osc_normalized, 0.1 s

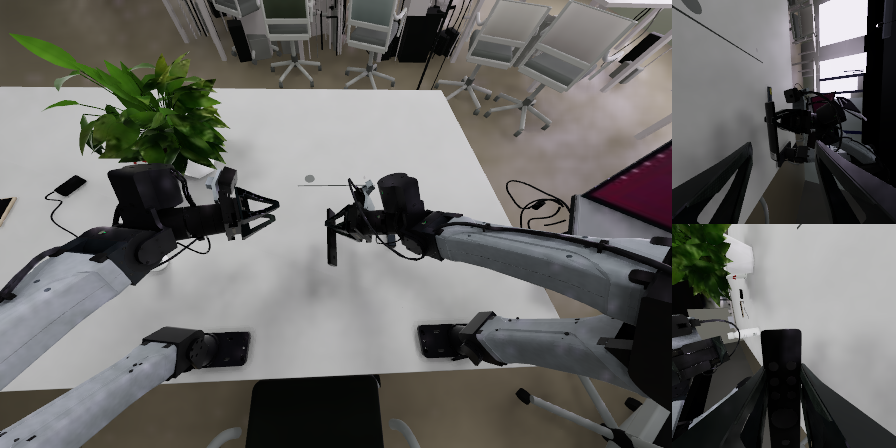R 273 -1 120, 19 85 -49, -3 -50 -87, 34. L 268 136 205, 33 -88 -34, -4 -38 93, 65. Camera 61 8 564, 44 -3 -90, -3 -100 2

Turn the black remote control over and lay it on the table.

[-0.009, -0.004, -0.046, -0.074, 0.004, -0.008, 1.00, -0.008, 0.053, 0.016, 0.069, -0.006, 0.000, -0.34]
